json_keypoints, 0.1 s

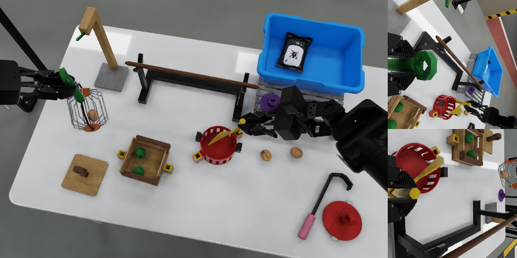R 513 -48 107, 7 79 -61, 100 -9 1, 16. L 474 390 246, 42 -75 -51, -87 -49 0, 20. Camera 142 22 896, 39 7 -92, 18 -98 0
{"right": {"points": [503.7, -143.0, 180.4, 494.8, -46.9, 107.0, 530.4, -49.9, 107.4]}, "left": {"points": [423.6, 479.2, 307.5, 457.1, 379.8, 245.8, 491.9, 399.6, 245.9]}}

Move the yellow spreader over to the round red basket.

{"right": {"points": [503.9, -141.6, 170.7, 502.4, -46.1, 97.3, 522.4, -47.8, 97.4]}, "left": {"points": [423.5, 479.1, 307.3, 462.5, 382.9, 245.6, 486.2, 396.4, 245.6]}}
